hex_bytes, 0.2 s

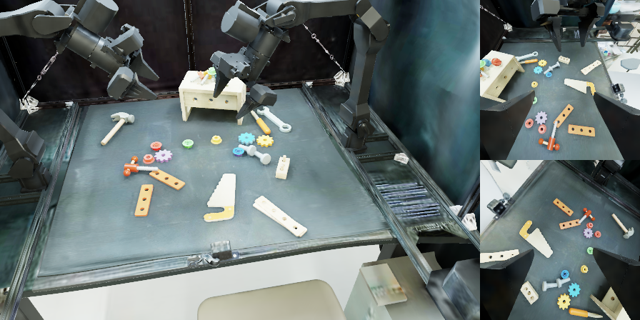R -25 444 742, -50 85 -18, -62 -21 75, 86. L -201 398 745, 75 66 10, 13 1 -99, 86. Camera 685, 0 64 77, 100 -1 0

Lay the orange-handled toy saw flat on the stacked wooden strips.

81970EA9C94663E511016800800800800800800000
